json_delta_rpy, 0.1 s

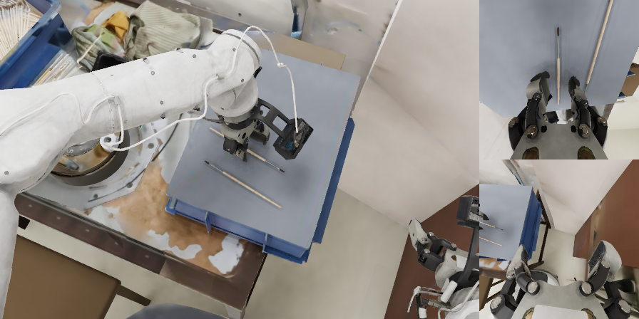R 454 -241 300, 81 13 -57, 15 -99 -1, 120. L 518 119 161, -2 -18 -98, -99 16 -1, 34. Camera 180 -4 996, 34 14 -93, 38 -92 0

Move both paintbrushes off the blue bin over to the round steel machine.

{"left": {"position": {"x": 0.4, "y": -1.4, "z": -2.6}, "rotation": {"roll": 0.1, "pitch": 0.1, "yaw": -0.3}, "grip": 0.27}}
